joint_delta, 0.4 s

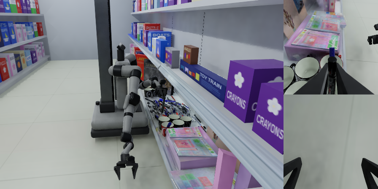R joints 2 49 64 -7 16 0 -12, 17 -779 -47, 3 -76 -65, -95 -21 21, 89. L joints -13 7 -60 -123 12 45 -18, 345 -285 255, 8 -95 -30, -99 -9 4, 11. Torso joints 11. Base. Camera -27 -1802 850, 12 93 -34, 99 -13 0

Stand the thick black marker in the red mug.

L501481487515495507511489 B500500500
